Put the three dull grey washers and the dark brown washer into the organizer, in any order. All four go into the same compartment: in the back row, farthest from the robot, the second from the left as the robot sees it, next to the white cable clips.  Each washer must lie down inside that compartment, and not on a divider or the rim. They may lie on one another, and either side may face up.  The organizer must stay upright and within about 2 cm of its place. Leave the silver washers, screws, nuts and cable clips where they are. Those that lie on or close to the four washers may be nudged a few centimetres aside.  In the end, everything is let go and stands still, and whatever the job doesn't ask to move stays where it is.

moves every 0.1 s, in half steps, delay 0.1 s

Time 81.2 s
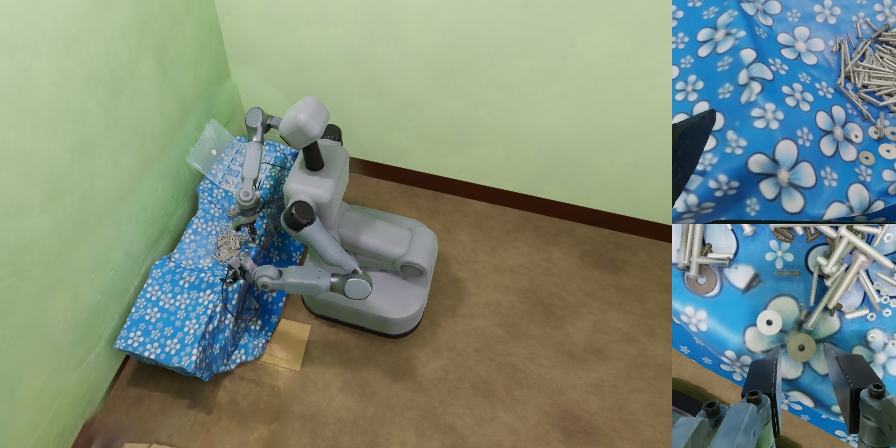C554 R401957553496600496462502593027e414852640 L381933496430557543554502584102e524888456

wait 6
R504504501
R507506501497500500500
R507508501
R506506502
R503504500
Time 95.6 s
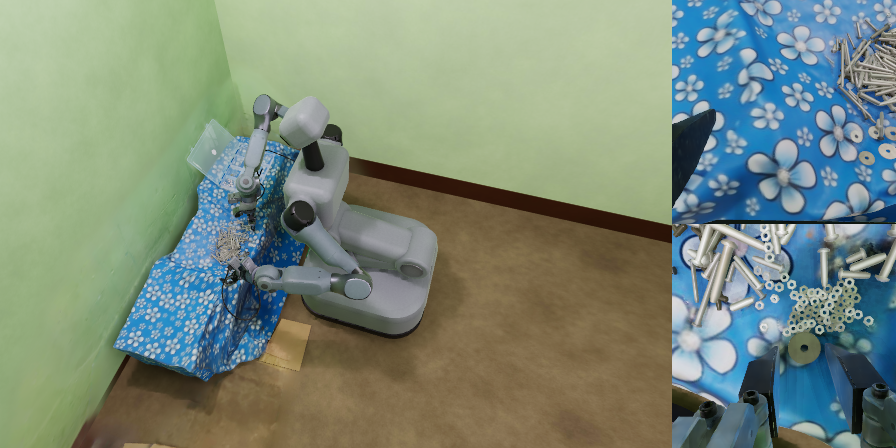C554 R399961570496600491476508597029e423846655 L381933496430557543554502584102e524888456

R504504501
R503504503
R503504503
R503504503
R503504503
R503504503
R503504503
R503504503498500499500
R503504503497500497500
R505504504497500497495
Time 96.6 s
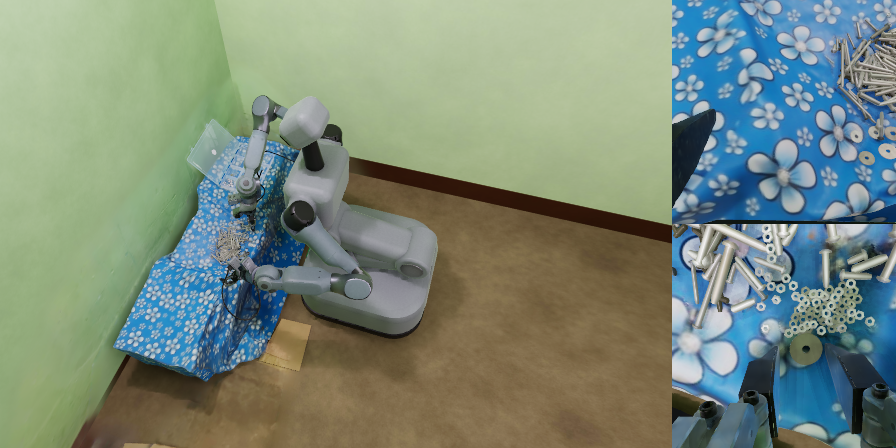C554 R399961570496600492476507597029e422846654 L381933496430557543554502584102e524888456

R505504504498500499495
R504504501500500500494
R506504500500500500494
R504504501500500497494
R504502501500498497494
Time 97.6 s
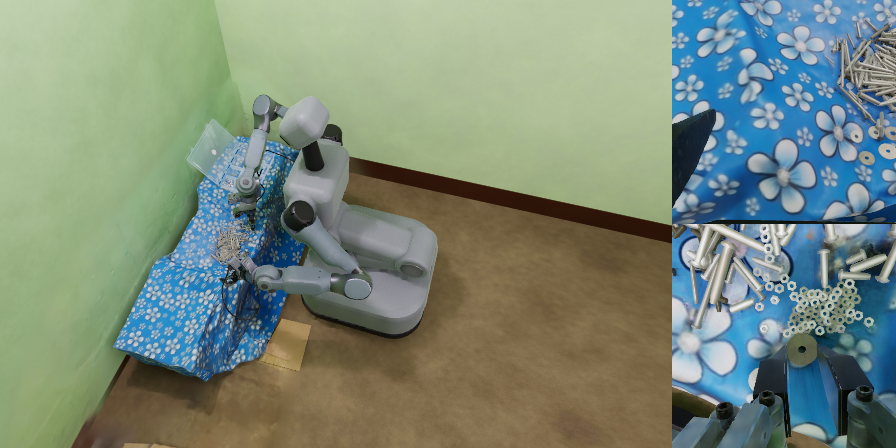C554 R399961570497600491476508597019e423846655 L381933496430557543554502584102e524888456

R510500504
R510490504
R509482502
R502470501
R497462500
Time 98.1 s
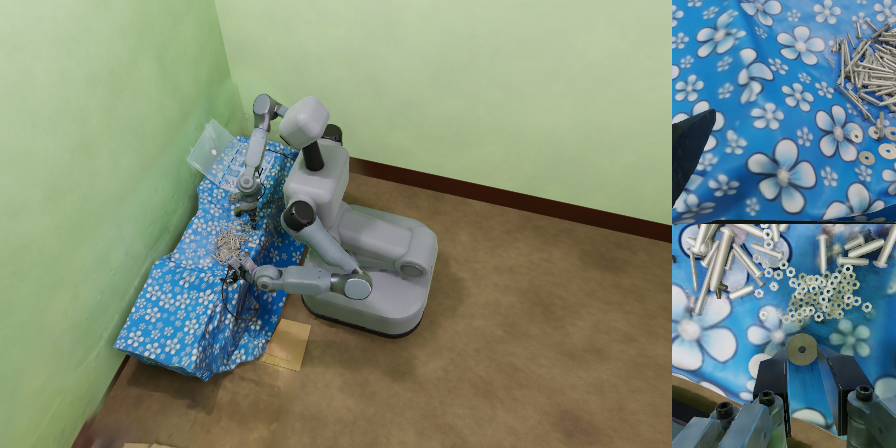C554 R401959571498600492476508597019e423845655 L381933496430557543554502584102e524888456

R496472499
R497488497
hold
hold
R490484521500502503500
R482470542500506506500
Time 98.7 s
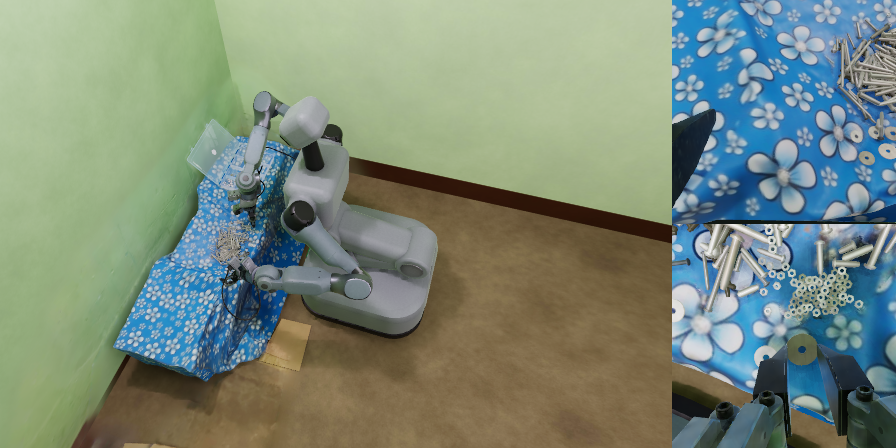C554 R400955571497600491476508597019e425842657 L381933496430557543554502584102e524888456

R473462556501508508500
R474462557501506508500
R474462557501508508500
R474460557501508508500
R474460557502508510500
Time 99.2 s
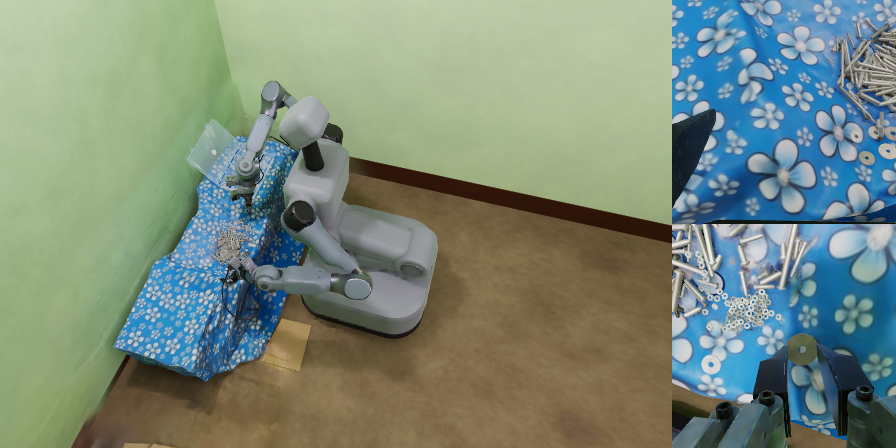C554 R395946585491599493483506598019e434836667 L381933496430557543554502584102e524888456

R473462556502508510500
R473464559502508507500
R473464561501508508500
R473466561502510510500
R476470561502510510500
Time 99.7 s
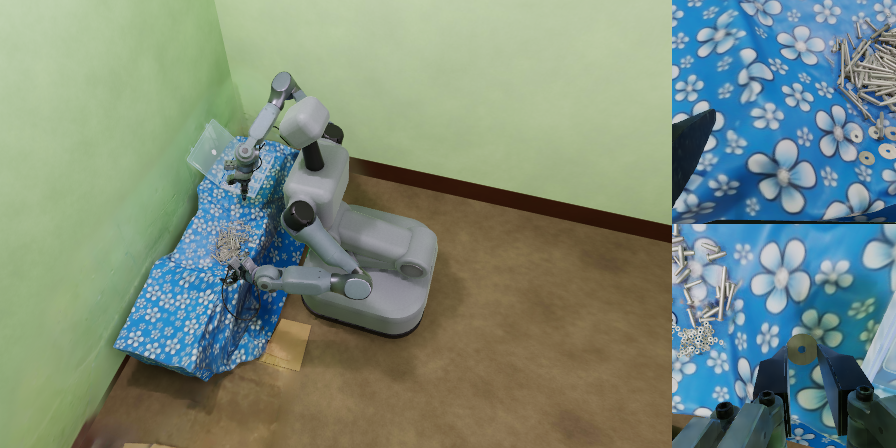C554 R388937600483598495490503599019e445831675 L381933496430557543554502584102e524888456

R476472564503508508500
R476474564502508507500e542472518
R472478566501508508500e542472515
R471482573502508507500
R475486571502510507500
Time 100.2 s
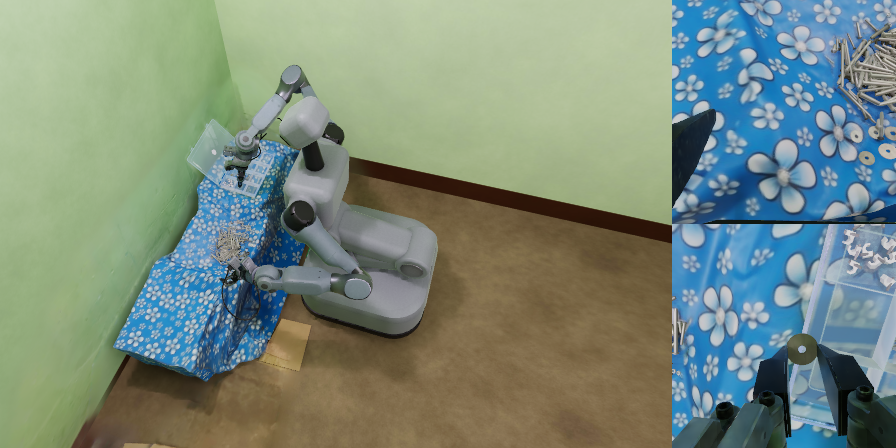C554 R382931616476597498497502600019e456827681 L381933496430557543554502584102e524888456

R474490570501510508500
R477494570501508508500e535488512
R475498571502508507500e529482506
R475504574502510507500
R477512573502510507500
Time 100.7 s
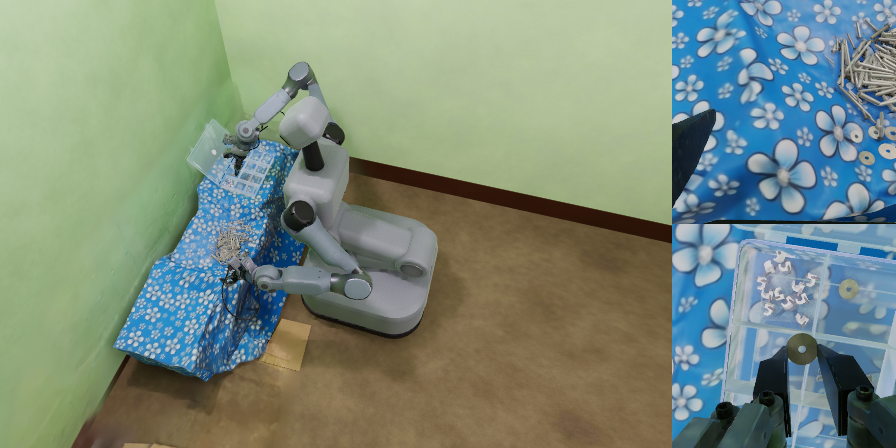C554 R376930633469595501504501600019e465825684 L381933496430557543554502584102e524888456

R482514561502510507500
R490530536e495492496
R494538516e482486490
R498536514
R496518510
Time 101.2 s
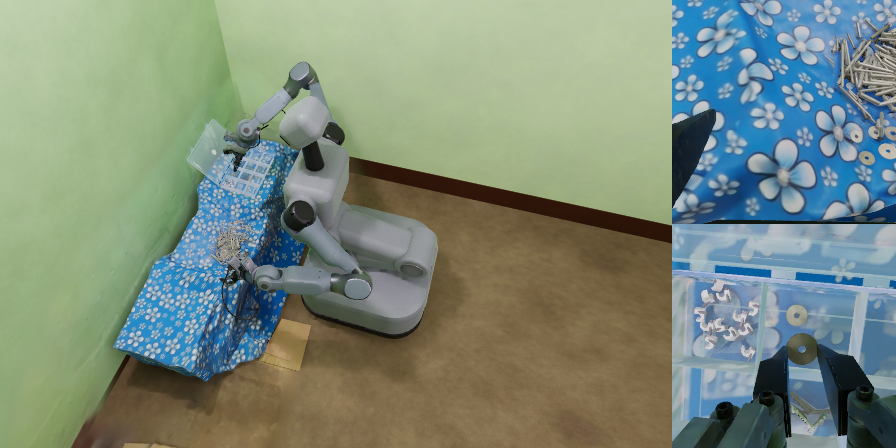C554 R372936643465594503509500600019e466825685 L381933496430557543554502584102e524888456

R500518503
R497518500e482486490
R500520503e481482489
R499514507
R499514504
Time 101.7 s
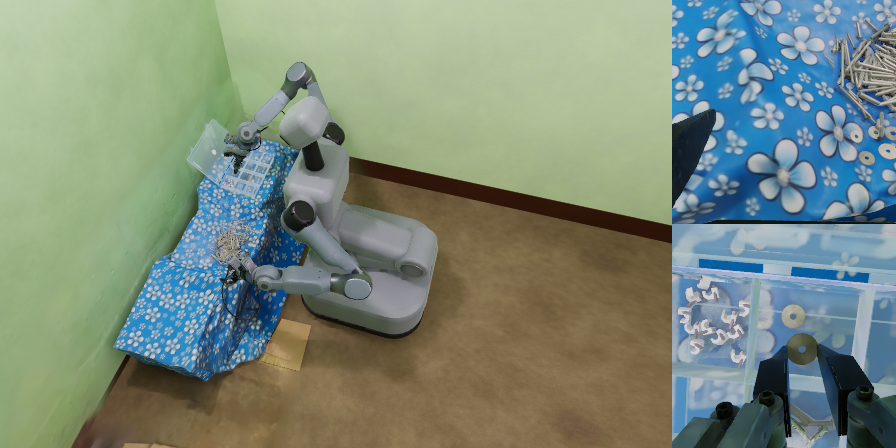C554 R372940644465594503509500600019e463824683 L381933496430557543554502584102e524888456

R497514500
R502516501e485492493
R500512503e485486490
R499504504
R497500503
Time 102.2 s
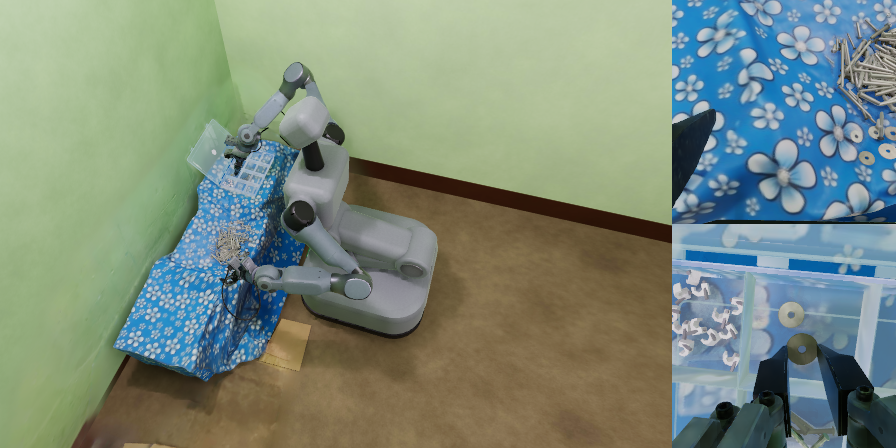C554 R372943644465594503509500600019e461823682 L381933496430557543554502584102e524888456

hold
hold
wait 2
R497498500500500500514
R497498500500500500508
hold
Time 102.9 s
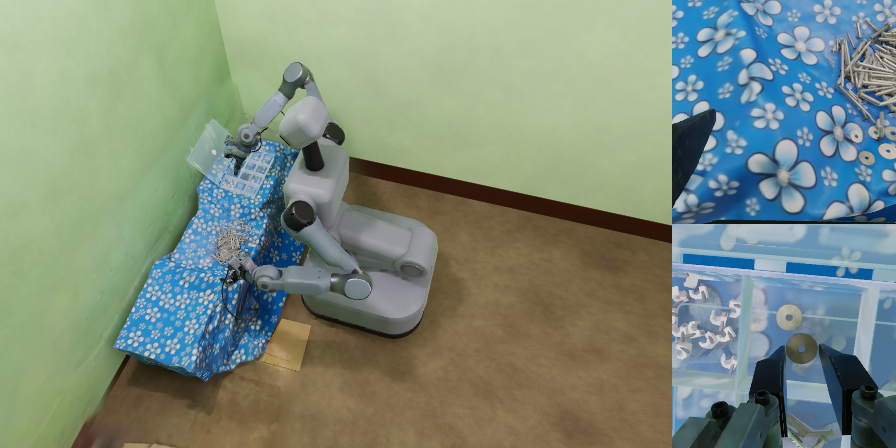C554 R371943645465594503510500600025e461823682 L381933496430557543554502584102e524888456

hold
hold
hold
R503472497
R505444497
R507432464498496499500
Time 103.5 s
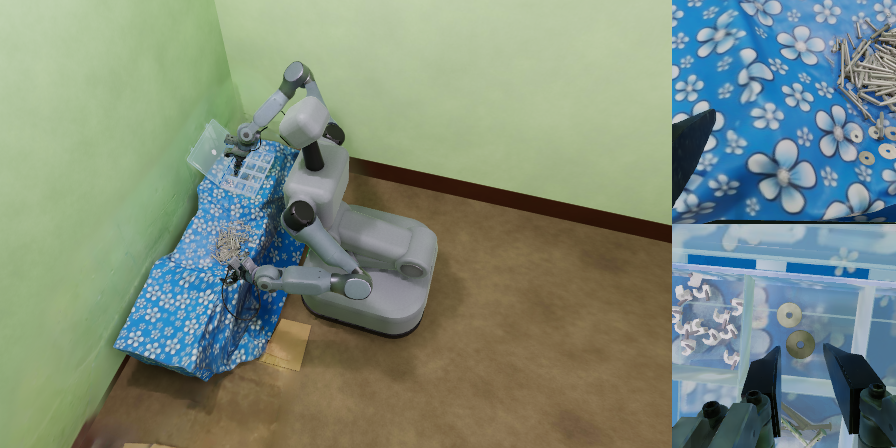C554 R372940644466594503510500600027e461821681 L381933496430557543554502584102e524888456

R512434431498492496500e493448478
R513460418500490497500e472454471
R512484428501492498500
R518502428500492494500
R509500450500494497500
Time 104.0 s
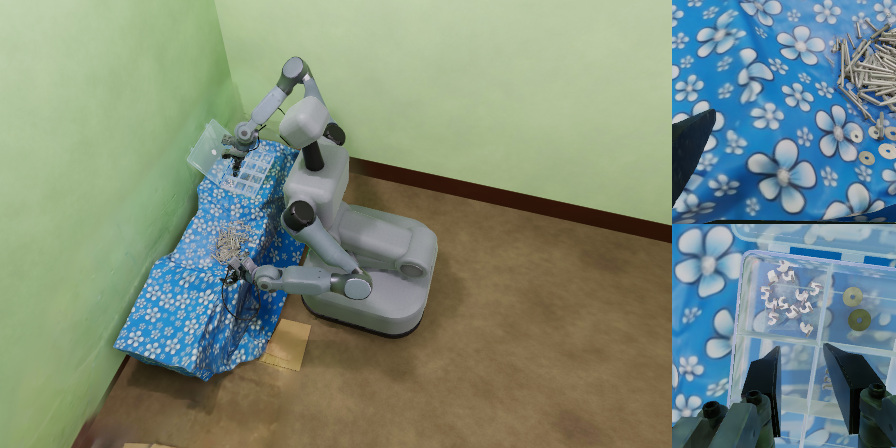C554 R375930629469595500505501600027e459812677 L381933496430557543554502584102e524888456

R508502451500494497500
R513504440498494496500
R516502424498492496500
R512502452498494496500
R512504450498494496500
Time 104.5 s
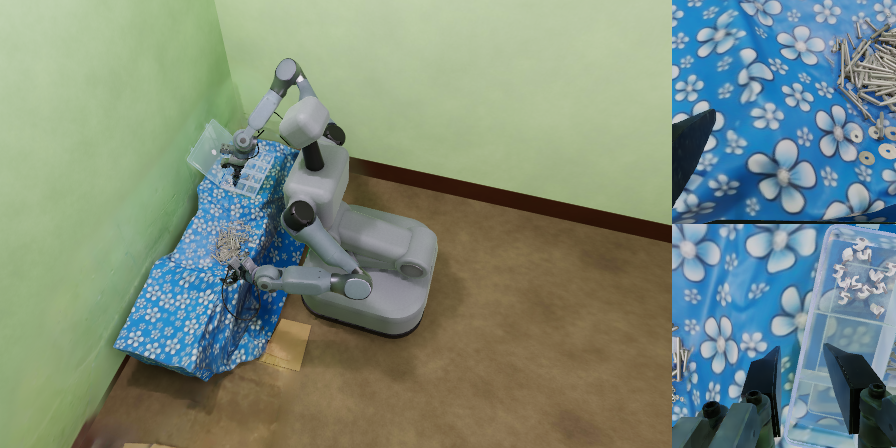C554 R377929614472596498499502600027e451810671 L381933496430557543554502584102e524888456

R514508438498494496500
R516508424498492496500
R512506452
R512508452500496497500e474522490
R514512441501494496500e464530487
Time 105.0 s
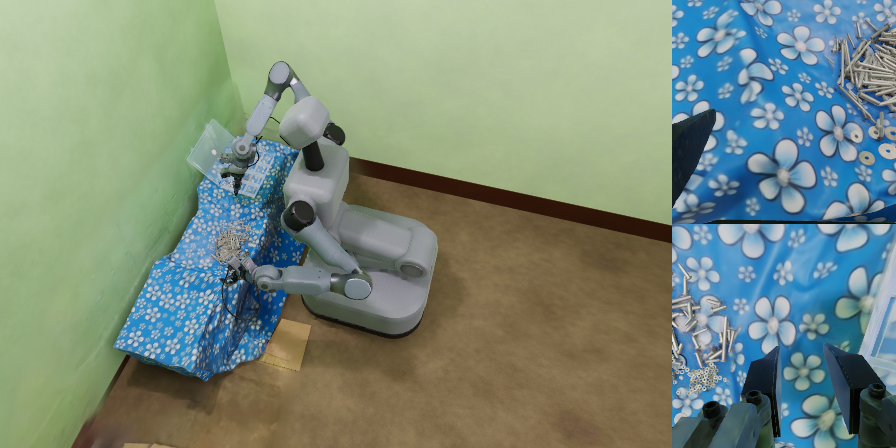C554 R380930601475597496495503600027e443810665 L381933496430557543554502584102e524888456

R520516422497492495500
R512510450497496497500
R511512454500496497500
R514516441498494496500e465538483
R518518428498492496500e458552482
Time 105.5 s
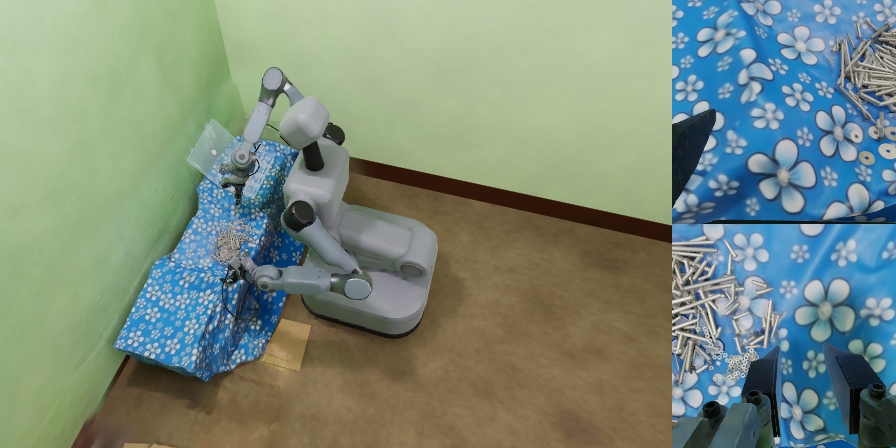C554 R383933586478597494491504599027e435814660 L381933496430557543554502584102e524888456

R512514452
R512514450497496497500
R514518444498496496500e467548480
R521522431500494494500e461564474
R514518451497496495500
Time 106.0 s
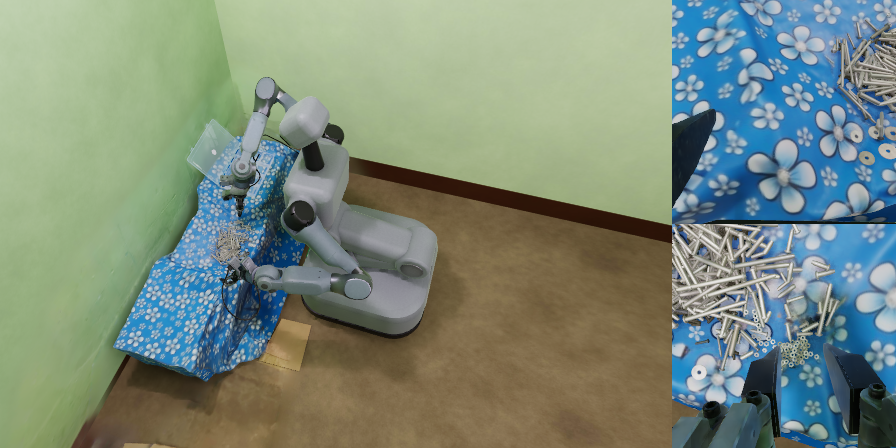C554 R387937572482598493486505599027e426824655 L381933496430557543554502584102e524888456

R511516451497496497500
R513520442497496497500e471560475
R522524429498492496500e468578470
R515518452498496496500
R514516451498496496500
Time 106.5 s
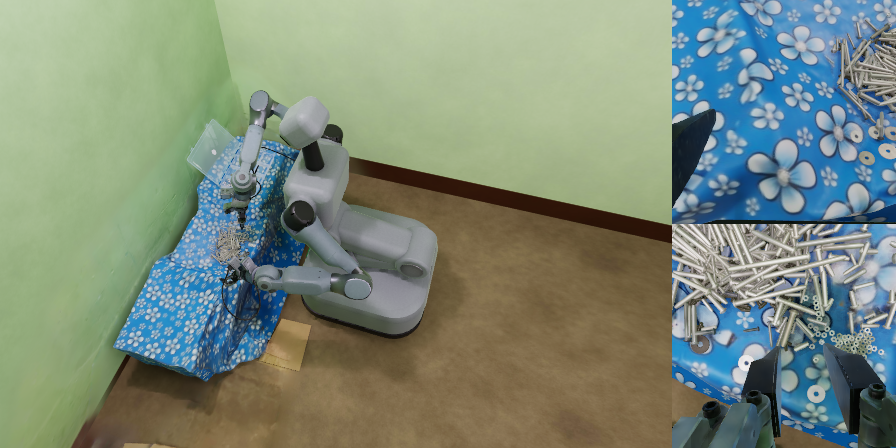C554 R390942558485598490481507598027e419838648 L381933496430557543554502584102e524888456

R513520442498496496500e479566469
R519524429497494495500e479580460
R516518451497496495500
R511518457497496497500
R510522455500496497500
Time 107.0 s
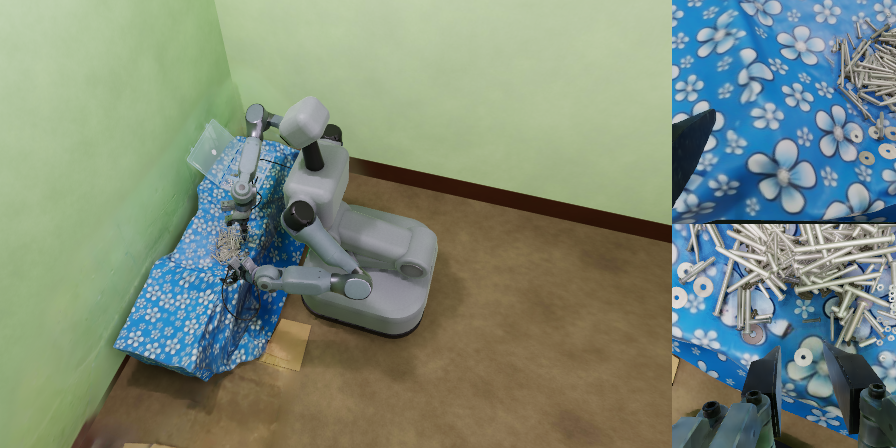C554 R394946545489599488477509597027e414849640 L381933496430557543554502584102e524888456

R516524451e487542460
R512522462500498497500e494540471
R508514475
R502516489
R500522494
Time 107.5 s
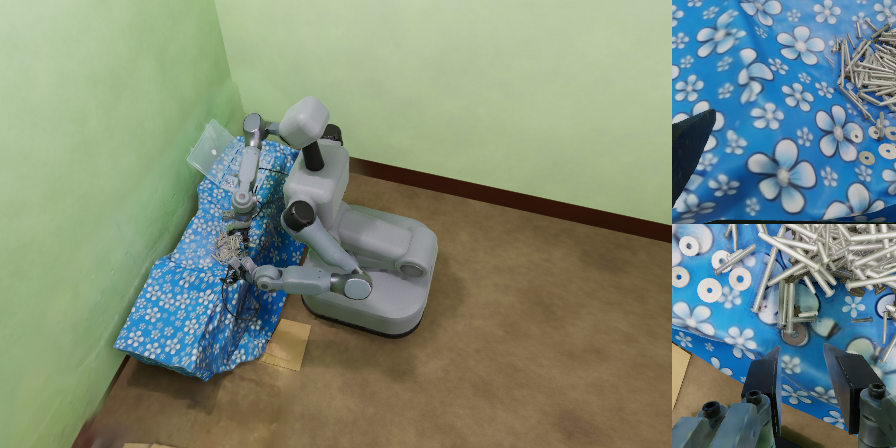C554 R396951536491599488475510596027e412855633 L381933496430557543554502584102e524888456

R503524497
R504520498
R503518497
R503518497
R501518498
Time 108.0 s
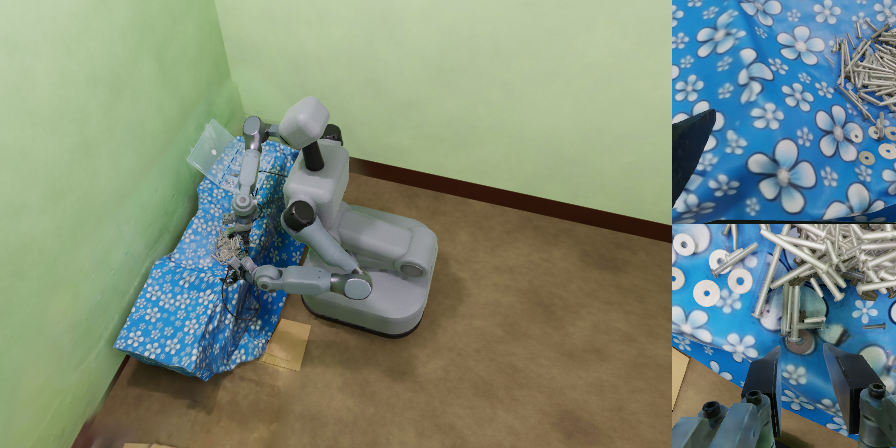C554 R396955535491599488475510596027e412858631 L381933496430557543554502584102e524888456

R503516500
R503512500
R503506500
hold
hold
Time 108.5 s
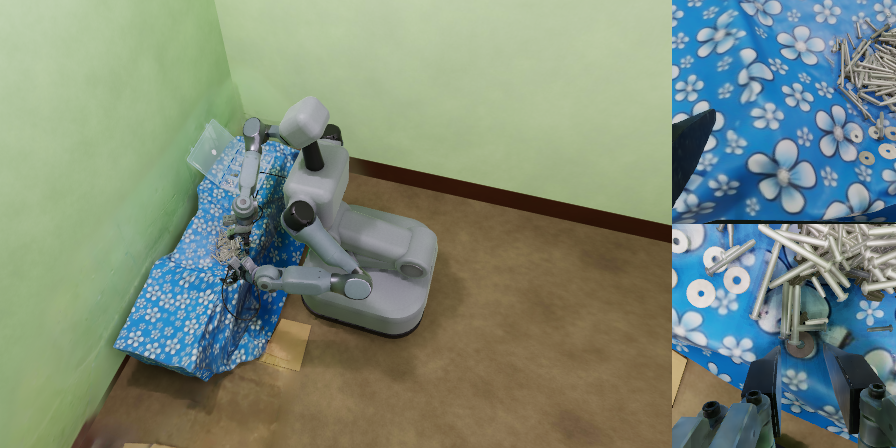C554 R396957535491599488475510596027e412859631 L381933496430557543554502584102e524888456

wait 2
R501508498
R503512500
R504514498
R504512498
R503510500
R500508500
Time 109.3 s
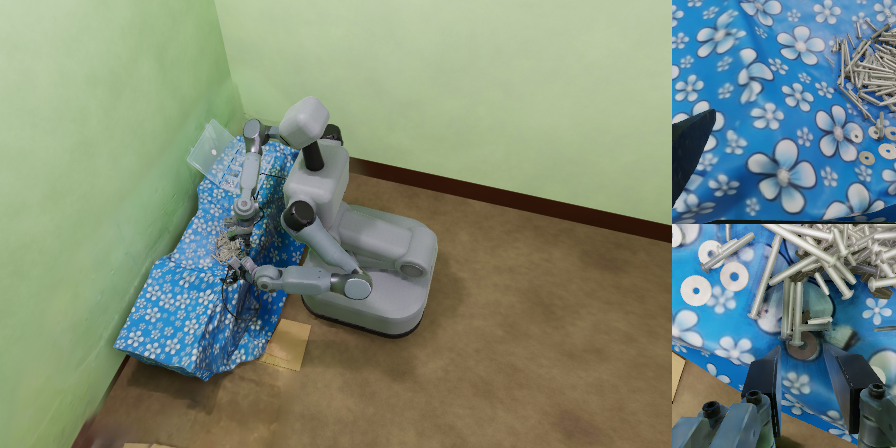C554 R397960535491599488475510596027e412861630 L381933496430557543554502584102e524888456

R500506500
R501506498
R501506498
R501506498
R500506500
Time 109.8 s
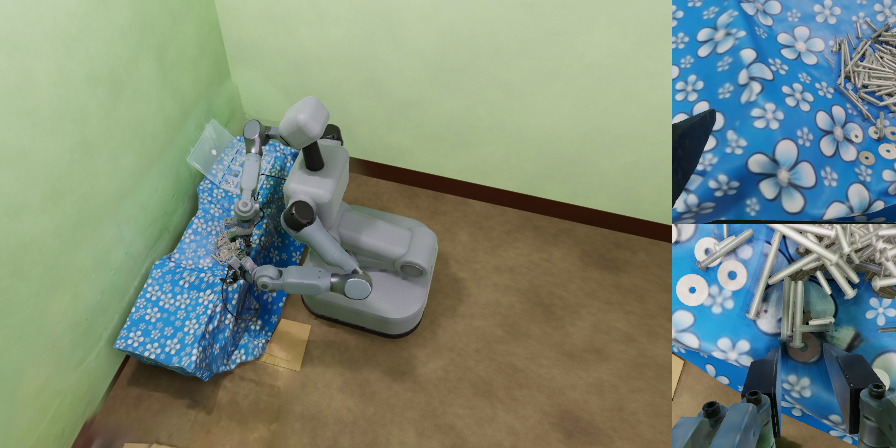C554 R397961535491599488475510596027e412861630 L381933496430557543554502584102e524888456

R500500500
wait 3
R500504500
R500506500
R502506501
R503504500
R503504500
R503504500
R503504500
R503504500
R503504500
R503504500
R503504500504500501500
R503504500509500502500
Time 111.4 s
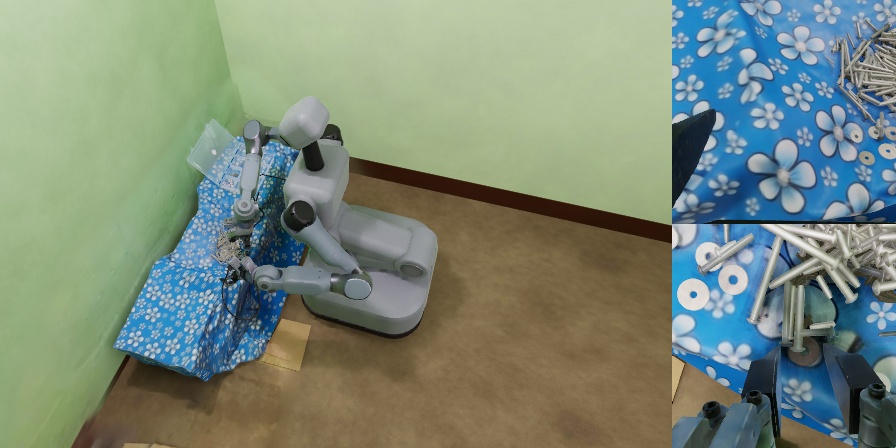C554 R396961535490599488475509596027e412861630 L381933496430557543554502584102e524888456

R504504501507500501500
R503506503
R503506503
R503506503
R503506503
R503506503
R503506503
R503506503
R505506504498500499500
R507506504496500499500
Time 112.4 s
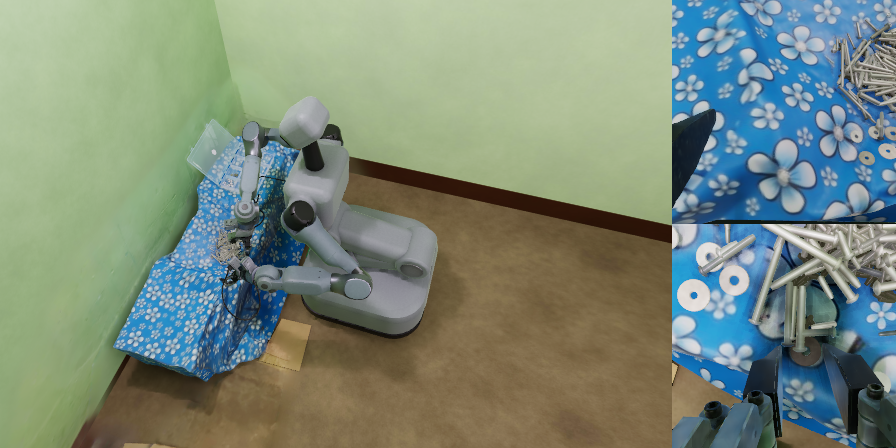C554 R396961534489599491476506597026e411861627 L381933496430557543554502584102e524888456

R507506504497500497495
R507506504501500498495
R506506502501500498494
R505506504501498498494
R506506505501498498494
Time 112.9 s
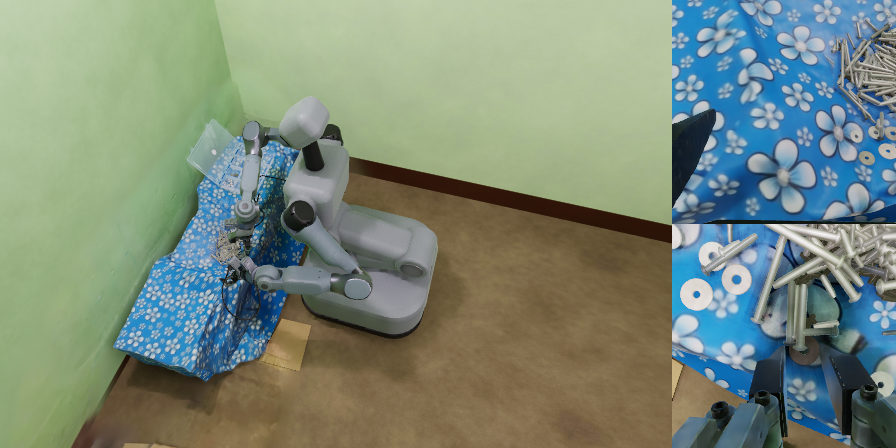C554 R396961534490599489476508597021e411861628 L381933496430557543554502584102e524888456

R505506507501500498494
R505506507501500498494
R505506507501500498495
R505506507503500500495
R506502508503500500507
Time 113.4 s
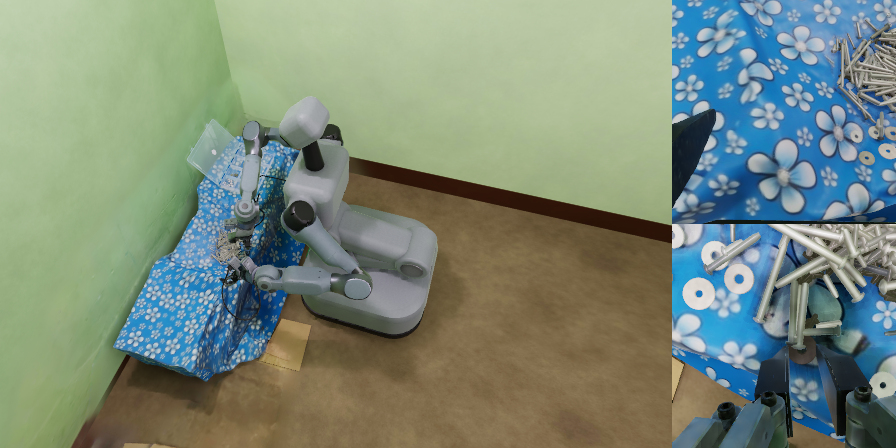C554 R397961534490599489475508597018e412861628 L381933496430557543554502584102e524888456

R511500509
R516498509
R522496508
R516490506
R510484504
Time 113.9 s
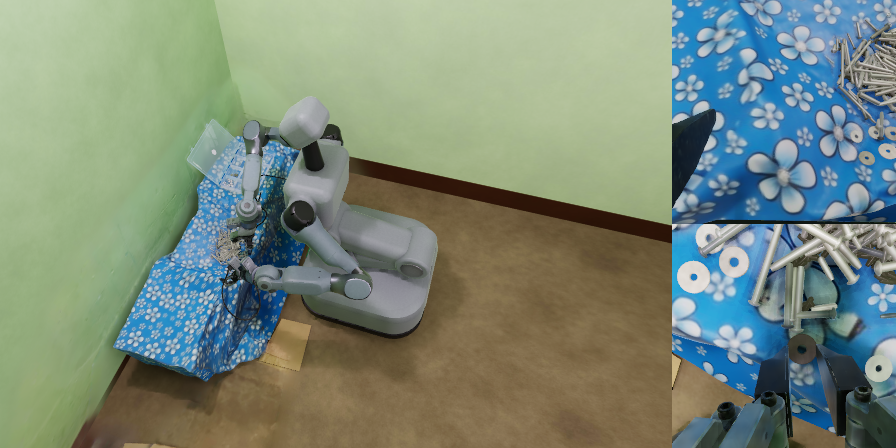C554 R399960535490599490476508597018e412861629 L381933496430557543554502584102e524888456

R502472501
R497462500
R494472500
R496488499
R499496502
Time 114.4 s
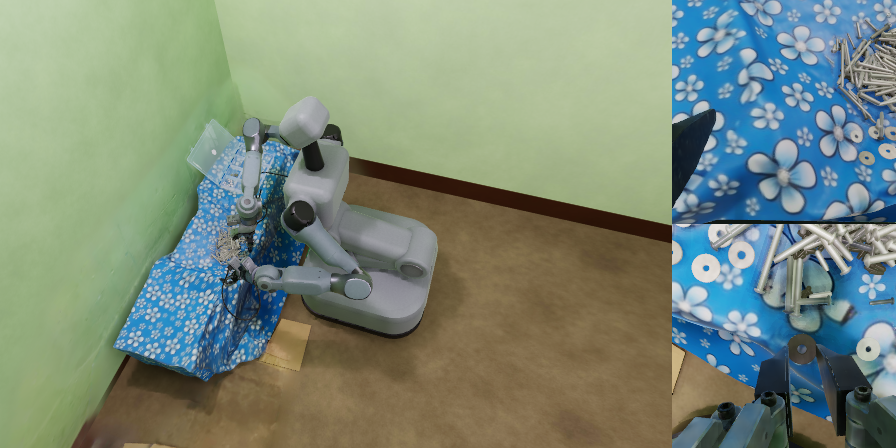C554 R400955535490599490475507597018e412858630 L381933496430557543554502584102e524888456

hold
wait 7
R499488526499502502500
R497478553500506503500
R495474567500508506500
R499472565500506506500
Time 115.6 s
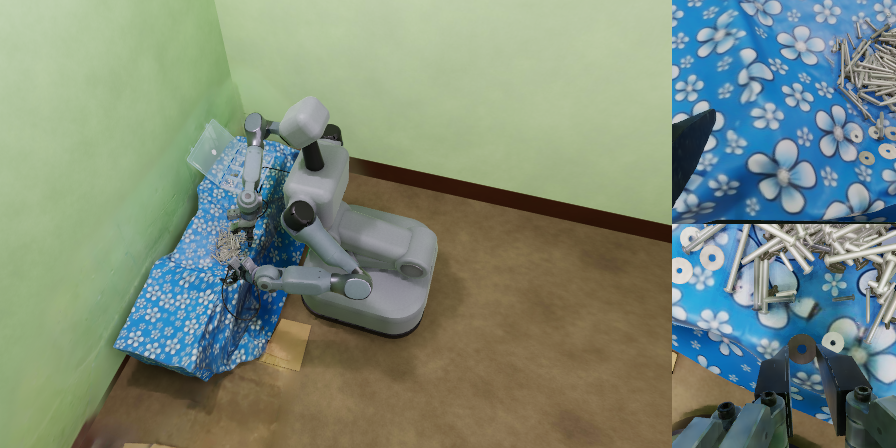C554 R400952543488599490478507597018e414856637 L381933496430557543554502584102e524888456

R499472565500506506500
R497480543
R498480546502504504500e518470537
R495476557502506504500e526464546
R496474568502508504500
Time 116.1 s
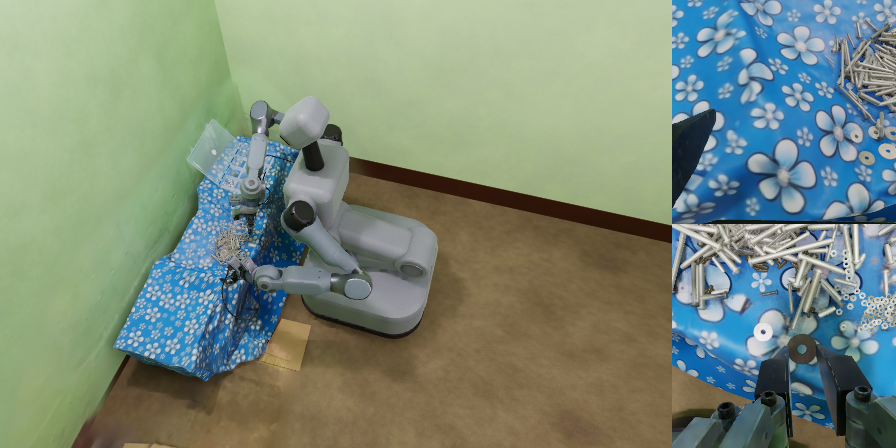C554 R399946557484598492483505598018e420850650 L381933496430557543554502584102e524888456

R500482545
R498484546500504503500
R493482560500506506500
R489480570500506506500
R496486544
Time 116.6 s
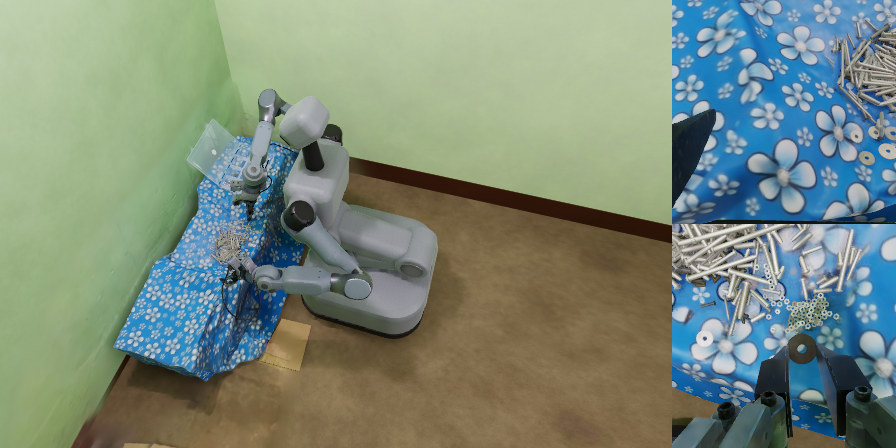C554 R397941572480598494489504599018e428844662 L381933496430557543554502584102e524888456

R490488545502504504500
R486486556502506504500
R482484569502508504500
R486488546
R486490546500504503500
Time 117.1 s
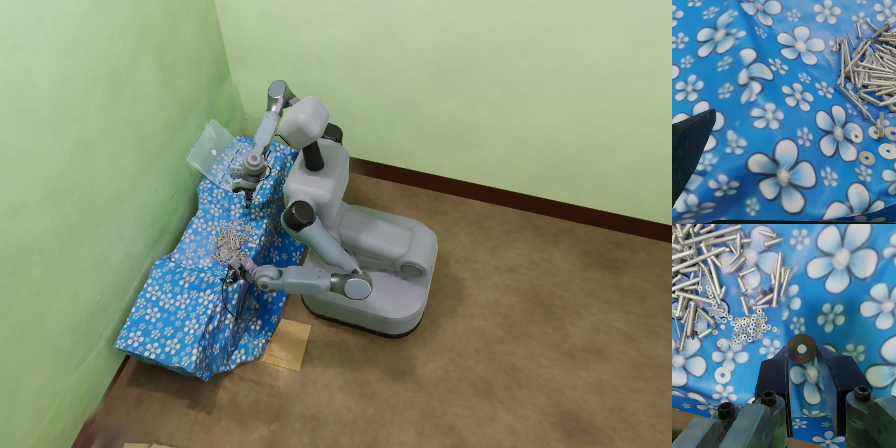C554 R394937586477597496493503600018e439841672 L381933496430557543554502584102e524888456

R480490557500504503500
R474488570502506504500
R479492548
R479494548500506503500
R474494557500506503500
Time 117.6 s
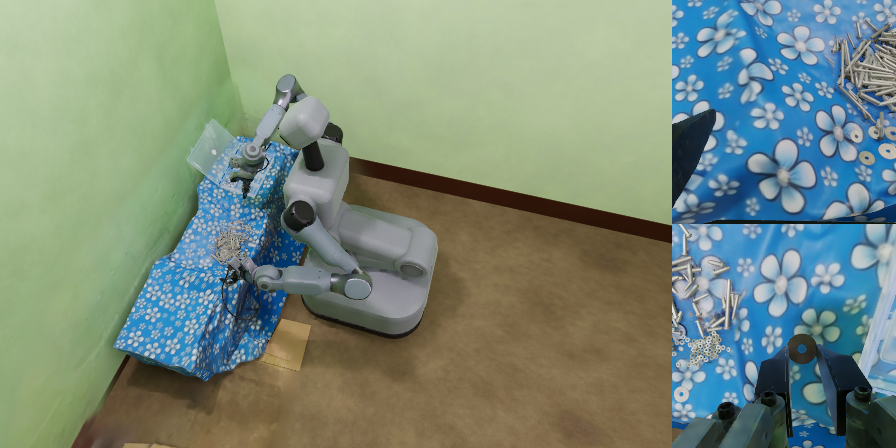C554 R389934599474597497496502600018e449839679 L381933496430557543554502584102e524888456

R467494569502508504500
R475496547
R476498548500504503500
R471496557500504503500
R465494570502508504500e528478511
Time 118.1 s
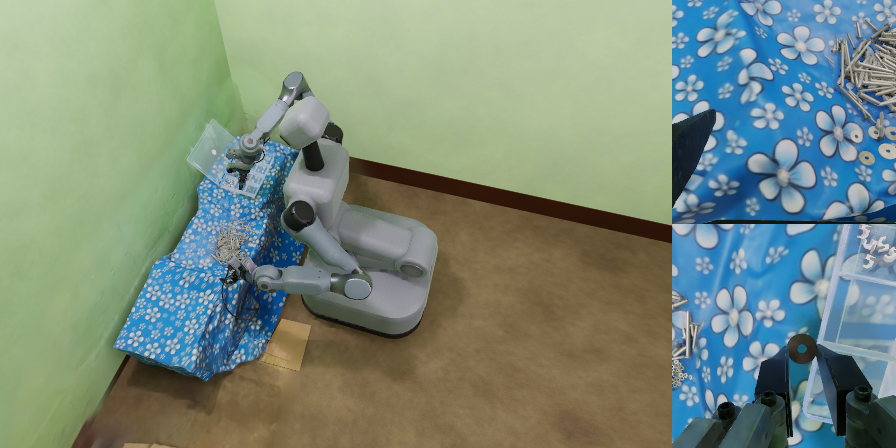C554 R383932612471596498500502600018e457838683 L381933496430557543554502584102e524888456

R474496549500506503500e513474503
R475496553502504501500
R470496562503504503500
R465494570502508504500
R475498547500506503500e510480501
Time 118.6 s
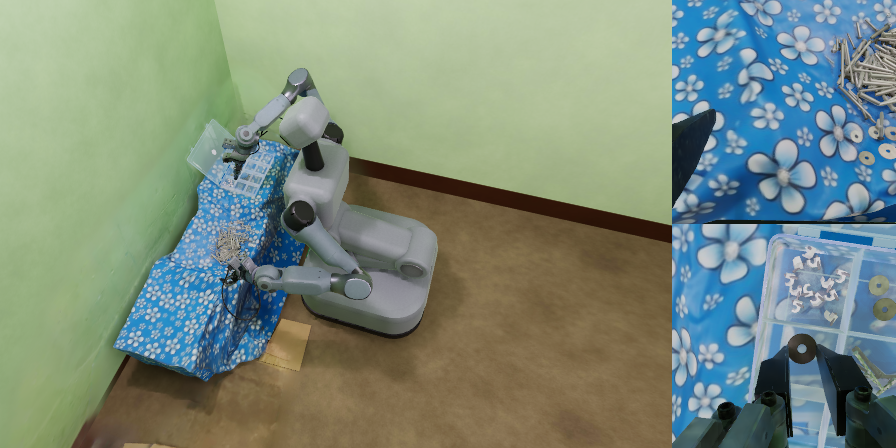C554 R376930627469595500504501600018e463835685 L381933496430557543554502584102e524888456

R474500549500506503500e506476500
R469502560503506503500
R467502572503508503500
R478504550
R488524529e494482495
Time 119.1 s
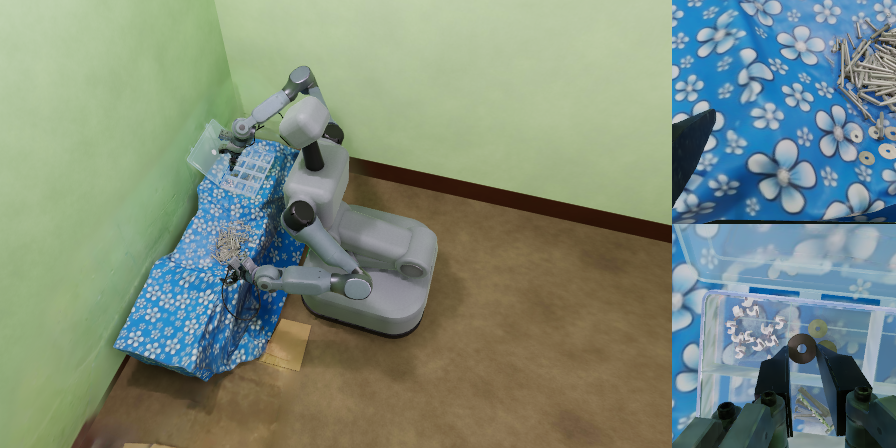C554 R368930640466594503509500600018e465832686 L381933496430557543554502584102e524888456

R493540518e484482491
R494540519
R495522515
R499522504
R500524503e487482491
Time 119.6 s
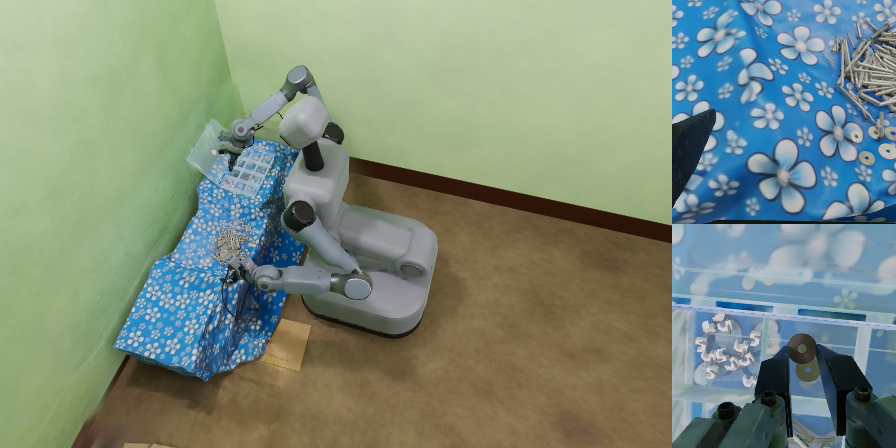C554 R366936644466594503510500600018e463831685 L381933496430557543554502584102e524888456

R502526501e484476488
R502520507
R498516506
R497516503
R500520503e487484491
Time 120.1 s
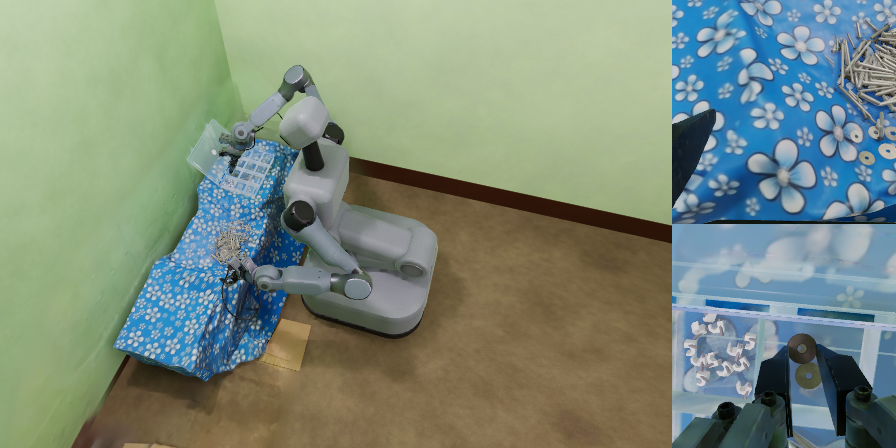C554 R366940644466594503510501600018e460828683 L381933496430557543554502584102e524888456

R502518501e485480490
R500508506
R499504504
hold
hold
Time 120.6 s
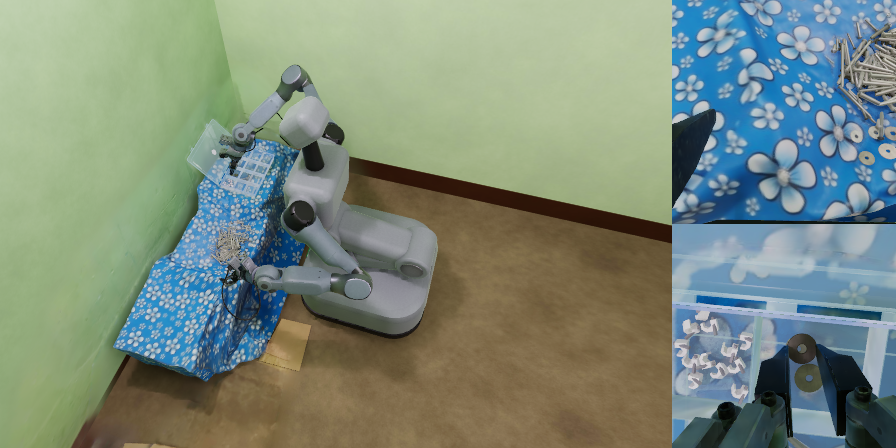C554 R366943644466594503510500600018e458826682 L381933496430557543554502584102e524888456

hold
R499502502500500500514
R500502500500500500509
R500500500500500500505
hold
hold
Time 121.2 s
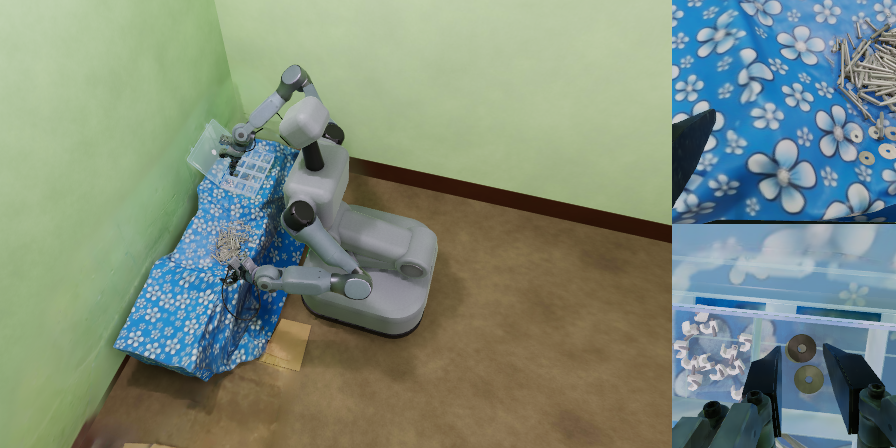C554 R366943644466594503510501600027e459826682 L381933496430557543554502584102e524888456

hold
R503474500
R504446498
R507432464499492502500
R512432431499484502500e503448484
R517460417497480500500e486450477
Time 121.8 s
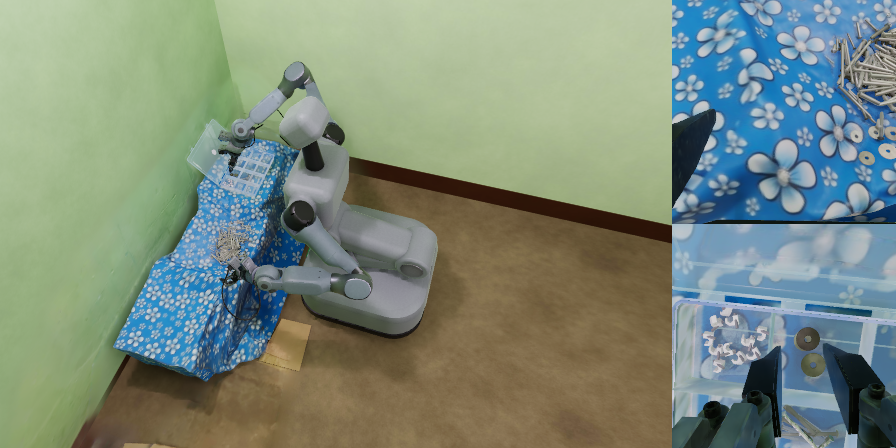C554 R367933640466594501507501600027e461822682 L381933496430557543554502584102e524888456

R515486425498480499500
R521504431500482497500
R512502452498488499500
R511500448498488499500e480474477
R513502440498484499500e471468469
